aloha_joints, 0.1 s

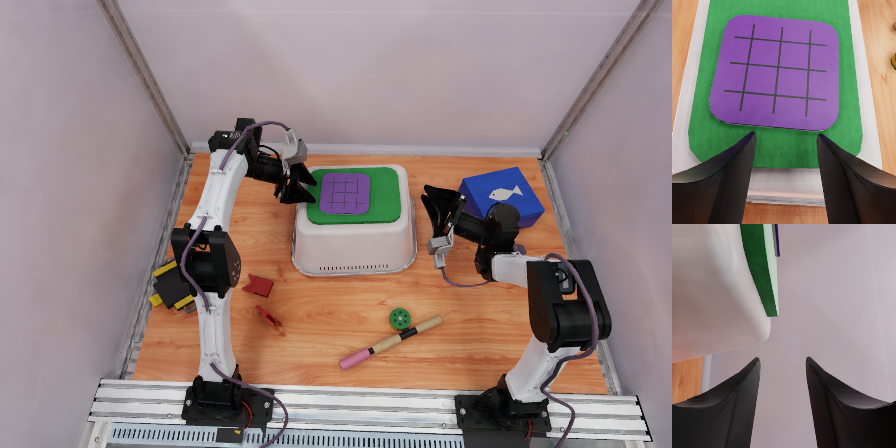R joints 4 107 48 60 -59 -90, 456 -147 190, 46 89 0, 0 0 100, 36. L joints -4 132 132 -79 68 76, 457 133 208, 1 -93 -37, -100 -3 3, 48. Camera -89 48 970, 51 3 -86, 3 -100 -1
[-0.066, 2.296, 2.302, -1.379, 1.187, 1.334, 0.57, 0.063, 1.868, 0.831, 1.050, -1.029, -1.563, 0.42]

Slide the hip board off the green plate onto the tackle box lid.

[-0.066, 2.296, 2.268, -1.333, 1.186, 1.360, 0.56, 0.063, 1.868, 0.831, 1.050, -1.029, -1.563, 0.41]
